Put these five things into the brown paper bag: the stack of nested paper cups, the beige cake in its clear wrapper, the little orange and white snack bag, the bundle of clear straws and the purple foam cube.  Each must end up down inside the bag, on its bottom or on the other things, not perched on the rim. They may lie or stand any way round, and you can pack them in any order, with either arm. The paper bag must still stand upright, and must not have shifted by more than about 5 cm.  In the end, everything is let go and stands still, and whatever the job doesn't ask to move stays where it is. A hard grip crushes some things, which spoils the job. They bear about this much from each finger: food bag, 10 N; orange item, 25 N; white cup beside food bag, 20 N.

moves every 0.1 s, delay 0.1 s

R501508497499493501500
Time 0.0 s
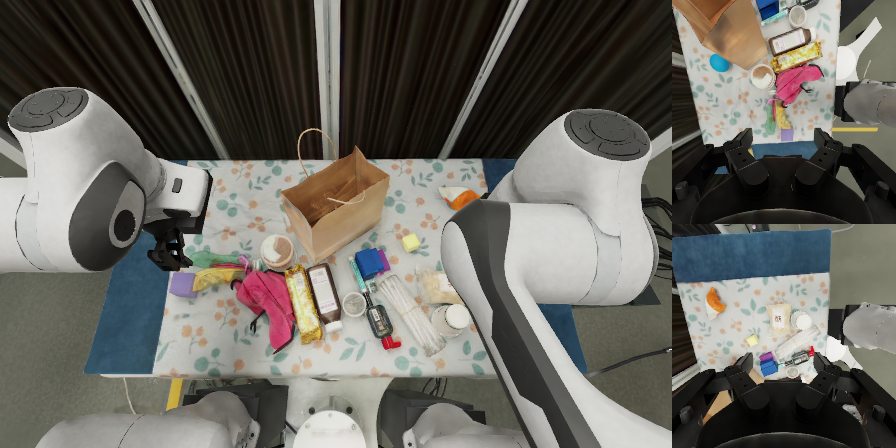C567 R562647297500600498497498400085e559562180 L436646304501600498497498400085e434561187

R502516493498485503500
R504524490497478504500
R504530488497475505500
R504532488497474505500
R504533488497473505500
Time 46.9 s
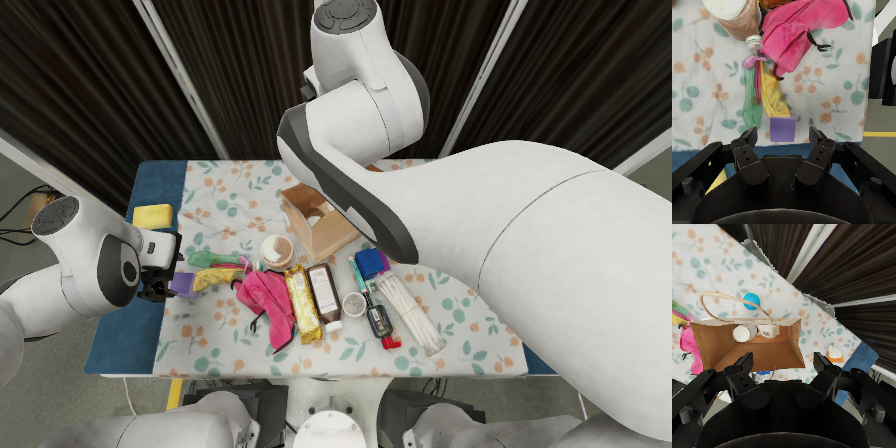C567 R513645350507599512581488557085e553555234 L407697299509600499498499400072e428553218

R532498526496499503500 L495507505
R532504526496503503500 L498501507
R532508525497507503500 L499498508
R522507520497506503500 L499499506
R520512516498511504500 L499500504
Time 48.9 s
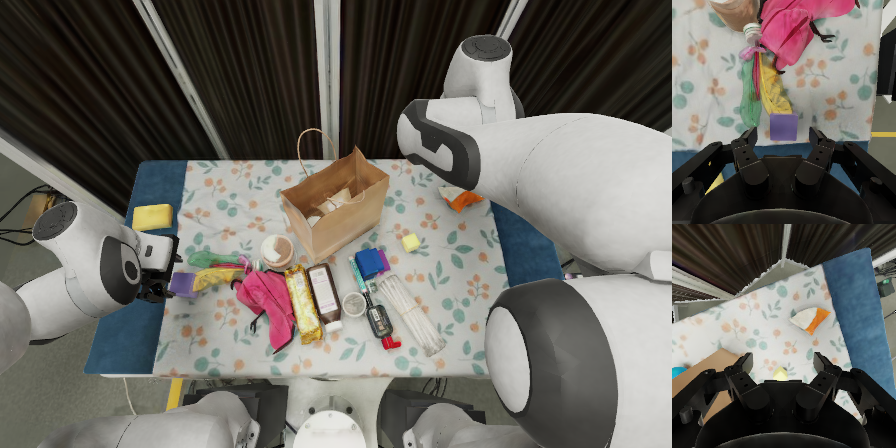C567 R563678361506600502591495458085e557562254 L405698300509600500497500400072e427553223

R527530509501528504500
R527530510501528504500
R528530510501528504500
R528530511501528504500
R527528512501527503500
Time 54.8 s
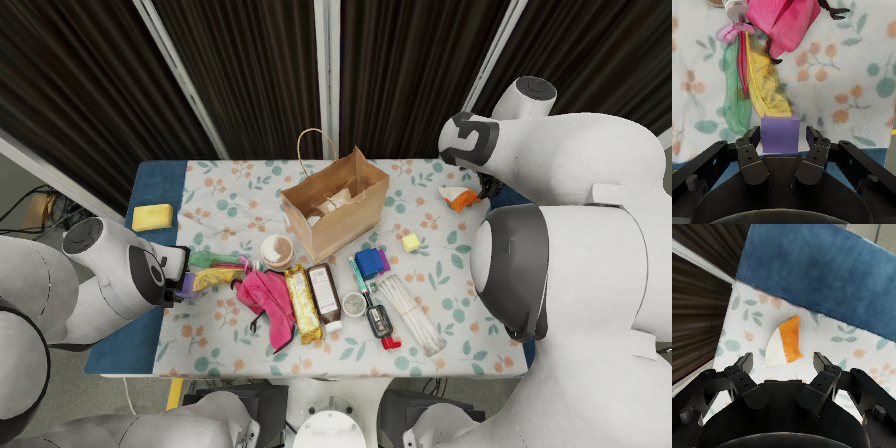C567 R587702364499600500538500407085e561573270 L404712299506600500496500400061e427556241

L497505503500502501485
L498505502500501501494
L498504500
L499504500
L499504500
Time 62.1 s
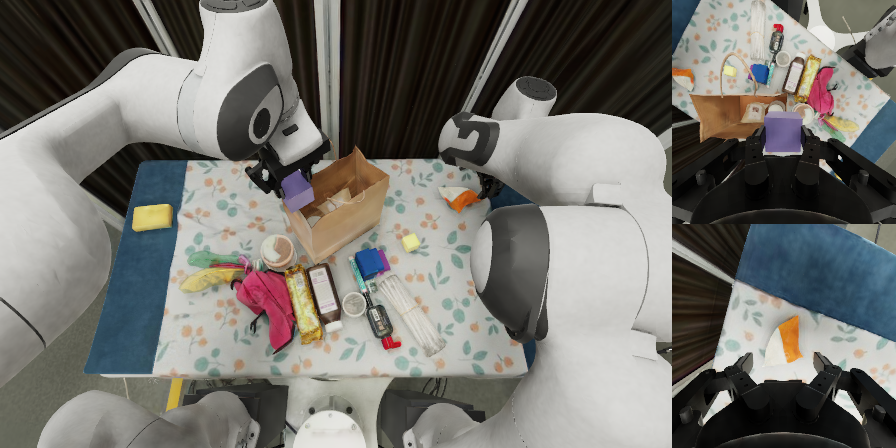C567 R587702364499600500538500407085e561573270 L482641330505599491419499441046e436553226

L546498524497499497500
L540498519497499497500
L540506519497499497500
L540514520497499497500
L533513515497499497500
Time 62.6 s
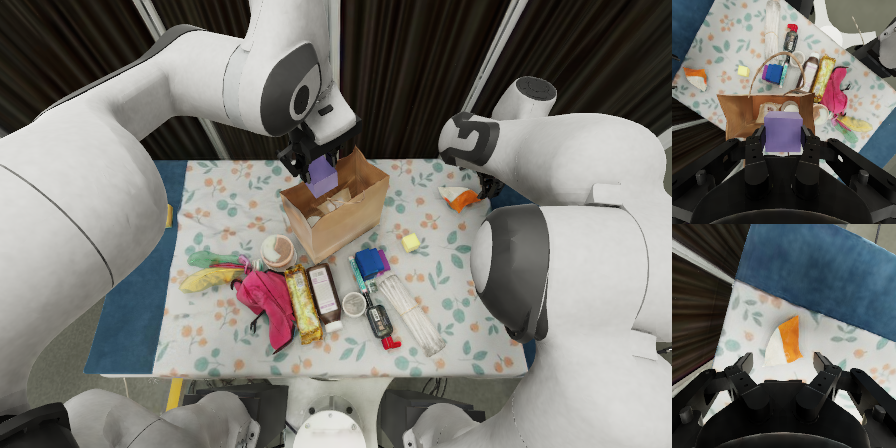C567 R587702364499600500538500407085e561573270 L493642338505599491419499441046e441555236

L526524510498499497500
L519534506499499497500
L514536502499499496500
L511541499499499496500
L510545495499499496500
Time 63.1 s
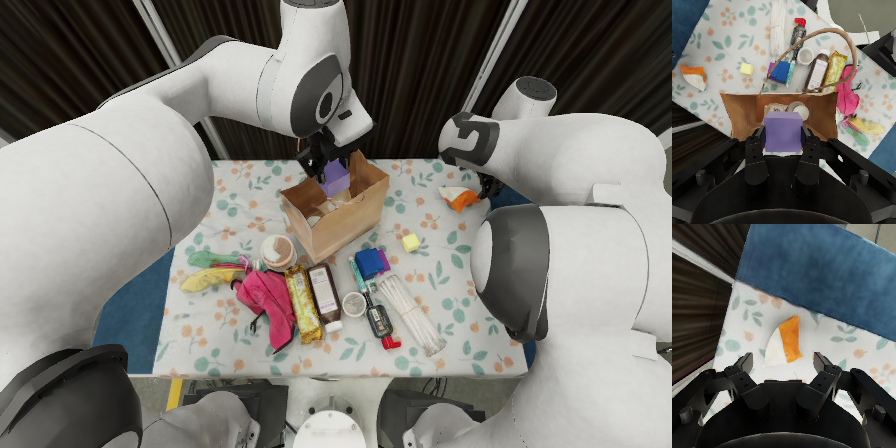C567 R587702364499600500538500407085e561573270 L499653342504599489419497441046e446557245

L509542494500499496500
L509544492500500496500
L509545492500500496500
L509541492500500496500
L510542490500500496500
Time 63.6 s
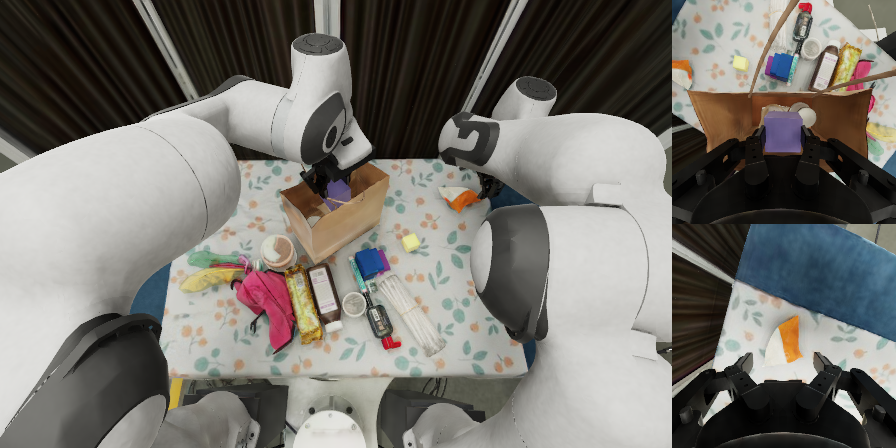C567 R587702364499600500538500407085e561573270 L499669342504599489419497441046e448559250

L511543489500500496500
L512540489500500496500
L511536489500500496500
L510531490500500496500
L509525491500500496500
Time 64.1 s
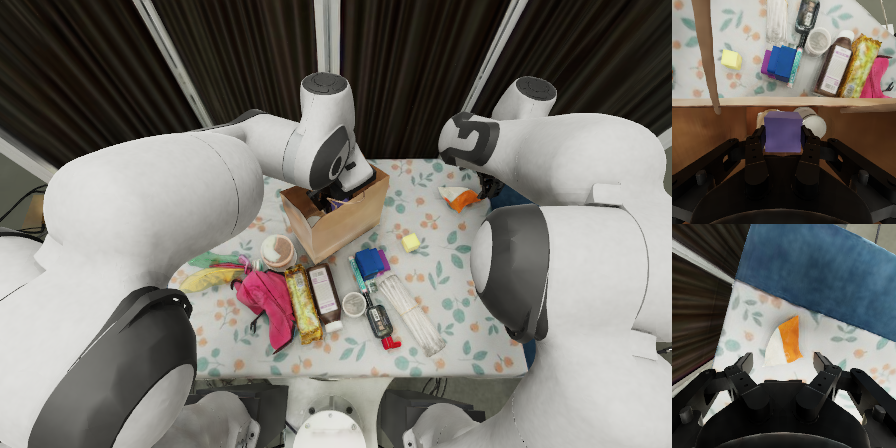C567 R587702364499600500538500407085e561573270 L501684340504599488419496441046e451562255

L508520492500500496500
L508513494501500496500
L507511495501500496500
L507511494500500496500
L506513494500500496500
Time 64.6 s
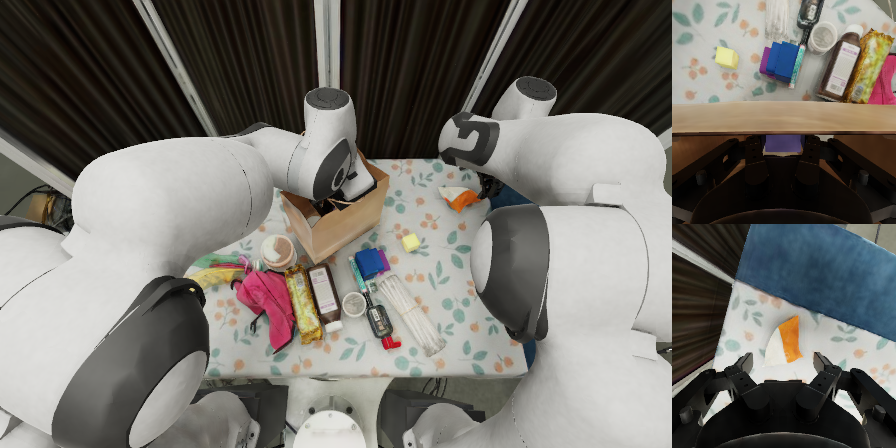C567 R587702364499600500538500407085e561573270 L502690339505599489419497441046e453563257

L506516494500500496500
L506519494500500496500
L506521493500500497500
L505521493500500497500
L505520493499500497500
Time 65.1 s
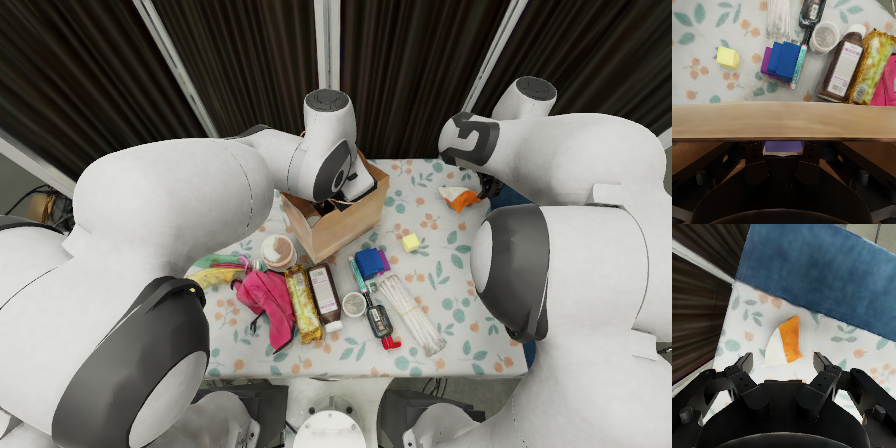C567 R587702364499600500538500407085e561573270 L502690339505599489420498441046e453563257

L505520493499500497500
L504519493499500497500
L504519493499500497519
L504519494499500497519
L504518494499500497516
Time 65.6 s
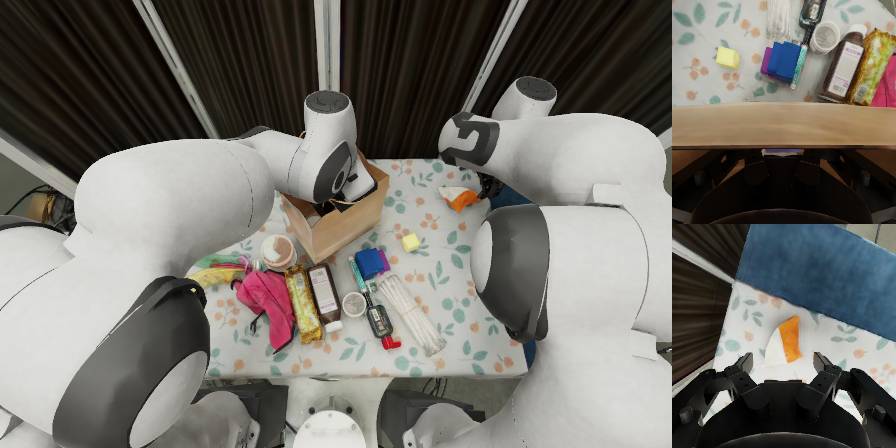C567 R587702364499600500538500407085e561573270 L502691339505599489420498441053e453563257

L505512495500500497507
L504504497
L503497498
L502494499
L501494499
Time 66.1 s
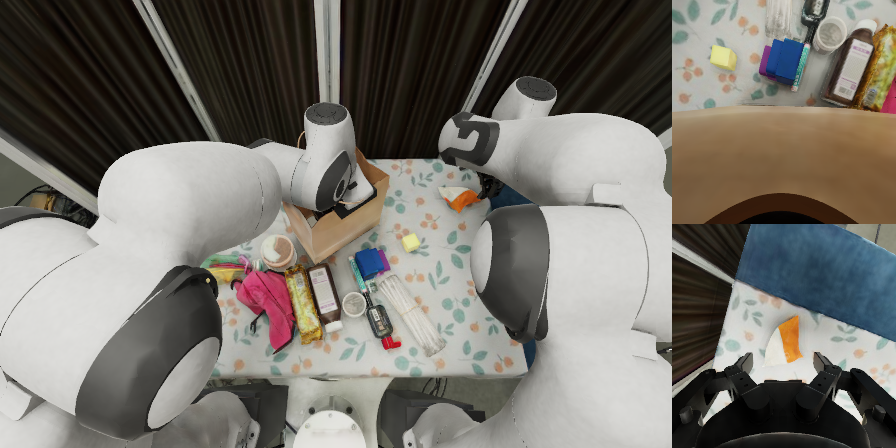C567 R587702364499600500538500407085e561573270 L504696338508599489420499441065e454565259

L500494498
L499495498
L499497498
L498499497
L498500498
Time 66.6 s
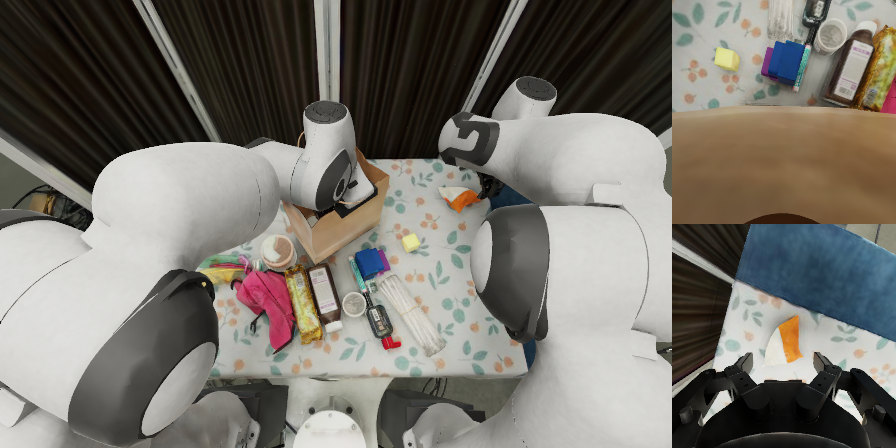C567 R587702364499600500538500407085e561573270 L504695338508599489420500441065e454564259

L499501498
hold
hold
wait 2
R500513500500501499500 L499485502
R500527500500502499500 L498470503
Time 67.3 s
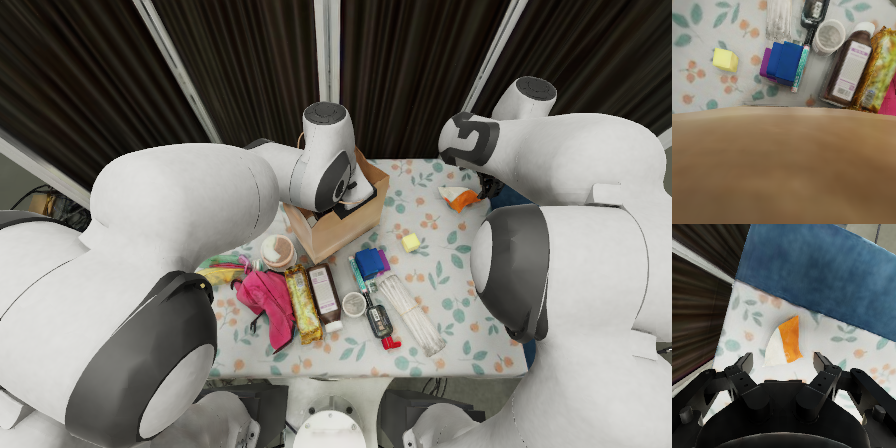C567 R587702364499600500538500407085e561573271 L503695337508599489420500441065e453564258

R500539499499503500500 L498456504
R500541500 L497447505
R501536502 L495445507
R501529504 L494446508
R500523506 L493448508
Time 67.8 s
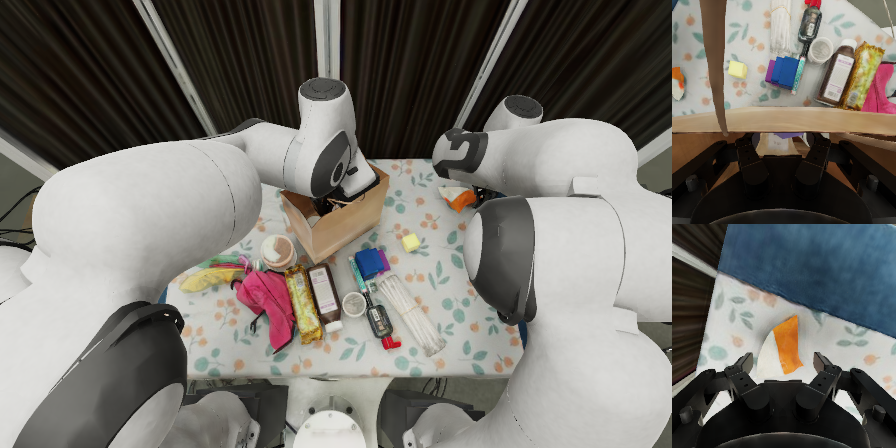C567 R587713363500600499537499407085e561578275 L504680337509599489419501441065e450560251

R500520507 L492450509
R500519508 L492451509
R500514508 L490451509
R500510508 L489451509500498503500
R500506508 L488455508500498503500
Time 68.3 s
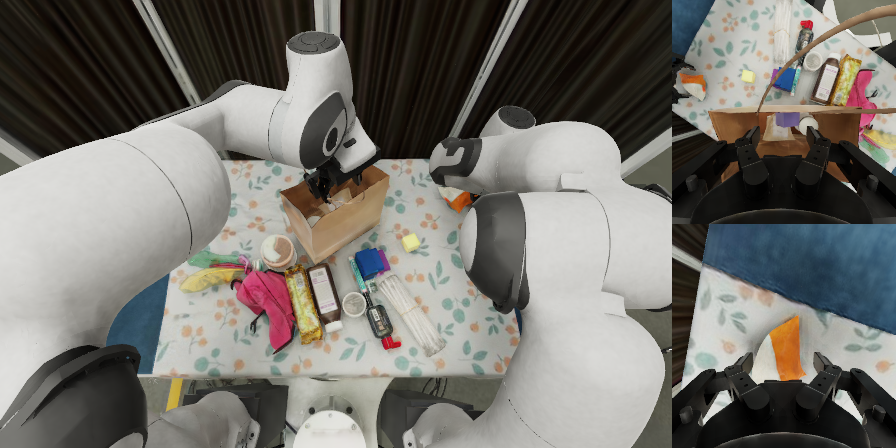C567 R587720362500600499536499407085e562581278 L503661338510599489419502442065e446557244

R500503507 L481458503500498503500
R500502507 L473462497500498504500
R500502506 L475473497500498504500
R500503505 L468481491500499504500
R500503503 L462488486501499504500
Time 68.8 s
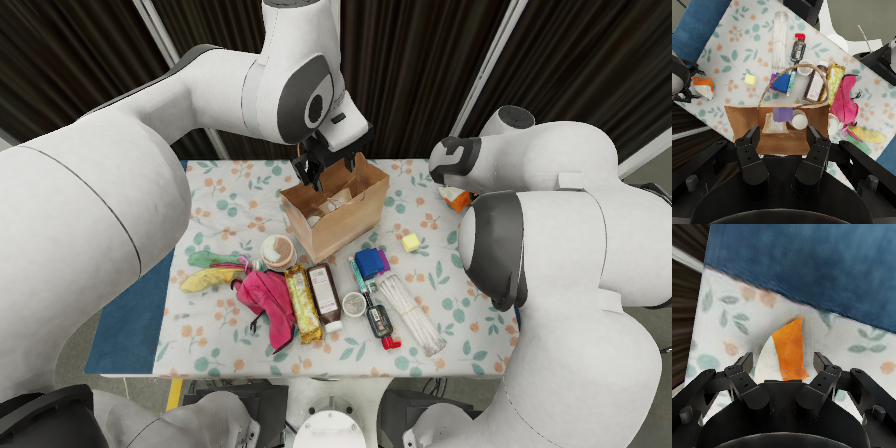C567 R587720364500600499535500406085e562582279 L498645336511599488419502441065e442555236

R500502502 L460493483501500504500
R500501500500499500472 L455497477501500504500
R500499500500500500472 L452499473501500503500
R500499499500500500476 L450500470501500503500
R500499499500500500485 L450500467501501503520
